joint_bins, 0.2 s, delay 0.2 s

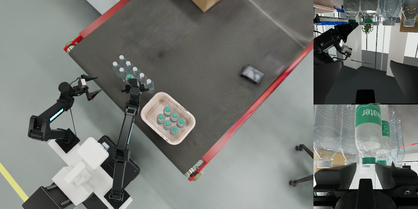R joints 34 146 135 -17 -12 -8, 564 175 211, 59 65 -48, -74 67 -1, 42. L joints 32 83 34 46 57 3, 383 310 269, 90 -42 -6, 42 91 -1, 83. Camera 345 -237 1488, 16 16 -97, 71 -71 0

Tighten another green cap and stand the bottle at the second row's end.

128 127 126 131 128 128 136 128 128 128 128 128 128 255
